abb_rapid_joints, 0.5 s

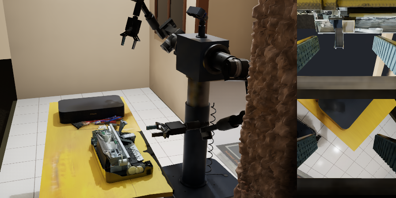R joints 52 1 -105 101 124 -19, 307 -500 436, 29 0 -96, 59 -79 18, 84. L joints 83 64 -83 86 85 58, 386 152 85, 100 -4 1, 4 100 0, 84. Camera 950 1675 873, -32 -88 -34, -94 35 0
T_ROB_R: MoveAbsJ [52.2,1.3,-104.8,101.2,123.5,-18.6], vmax, fine, tool0;
T_ROB_R: g_MoveTo 84.4;
T_ROB_L: MoveAbsJ [83.4,64.2,-83.3,85.8,85.0,57.6], vmax, fine, tool0;
T_ROB_L: g_MoveTo 84.4;

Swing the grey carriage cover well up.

T_ROB_L: MoveAbsJ [81.9,62.8,-86.1,80.4,82.2,59.4], vmax, fine, tool0;
T_ROB_L: g_MoveTo 74.8;
